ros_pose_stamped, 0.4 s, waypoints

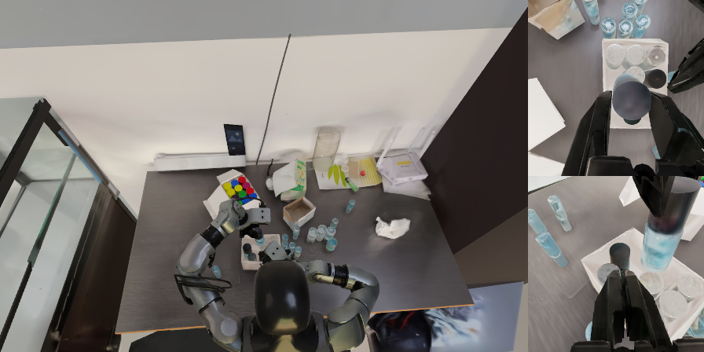R 256 52 135, 54 69 -48, 76 -64 -6, 0. L 318 64 178, -6 -45 -89, -100 3 5, 29. Camera -84 49 1092, 57 -1 -82, -3 -100 0
right_pose: {position: {x: 0.2564, y: 0.0517, z: 0.1347}, orientation: {x: -0.785, y: -0.350, z: -0.453, w: 0.238}}
right_gripper: {position: 0.0000}
left_pose: {position: {x: 0.3177, y: 0.0645, z: 0.1785}, orientation: {x: 0.682, y: -0.693, z: 0.145, w: 0.183}}
left_gripper: {position: 0.0294}

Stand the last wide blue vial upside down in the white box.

right_pose: {position: {x: 0.2545, y: 0.0574, z: 0.1295}, orientation: {x: -0.793, y: -0.352, z: -0.446, w: 0.222}}
left_pose: {position: {x: 0.3230, y: 0.0679, z: 0.1796}, orientation: {x: 0.688, y: -0.695, z: 0.132, w: 0.160}}
left_gripper: {position: 0.0187}
